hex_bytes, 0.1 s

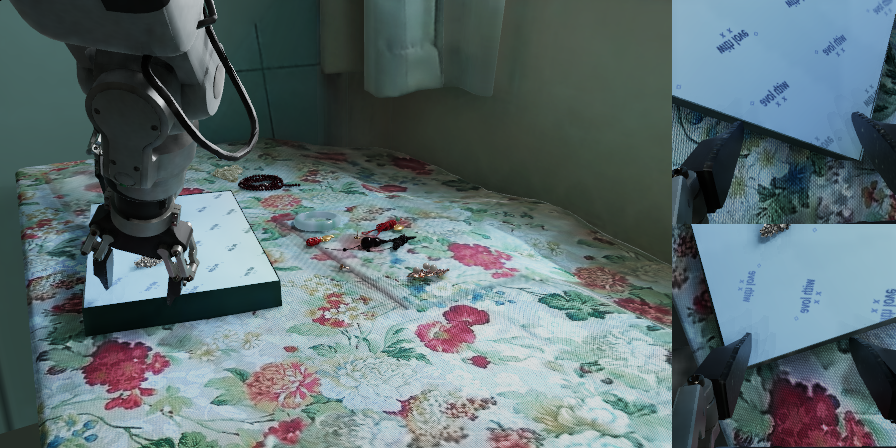R -209 324 624, -24 87 43, 96 27 -1, 66. L -311 322 939, 9 87 -48, -73 -28 -63, 68. Camera 367, 0 37 93, 100 0 0

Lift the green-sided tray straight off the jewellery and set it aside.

84F83A7527D27FB8325998807BE7758207FD7FE146
